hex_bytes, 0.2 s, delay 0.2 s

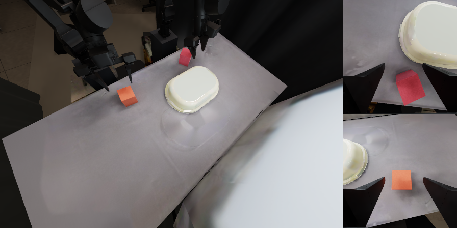R -169 332 234, 29 79 -54, -88 1 -47, 85. L 185 357 485, 26 91 -31, -65 -6 -75, 85. Camera 441, 10 94 33, 99 -11 0

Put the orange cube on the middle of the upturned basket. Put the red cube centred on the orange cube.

80080080080080080000174E82B76A8D082F6FC008
